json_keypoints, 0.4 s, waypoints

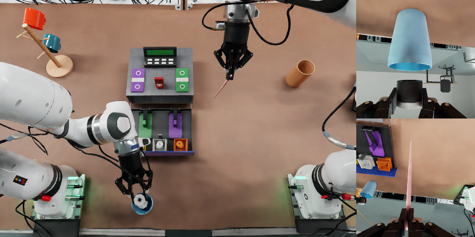R 317 -148 343, -65 5 -76, 6 -99 -12, 7. L -72 167 152, -88 -22 -42, 24 -97 0, 40. Camera -99 22 1033, 36 1 -93, 0 -100 -1
{"right": {"points": [395.4, -154.2, 433.8, 316.5, -134.8, 344.5, 318.2, -161.5, 341.2]}, "left": {"points": [34.0, 193.0, 201.8, -64.8, 137.9, 152.0, -79.0, 195.7, 151.8]}}

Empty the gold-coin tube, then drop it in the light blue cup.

{"right": {"points": [413.2, -208.9, 448.4, 337.6, -206.0, 354.7, 342.0, -225.4, 352.7]}, "left": {"points": [21.0, 188.7, 187.1, -83.2, 158.4, 135.0, -87.0, 178.0, 134.9]}}
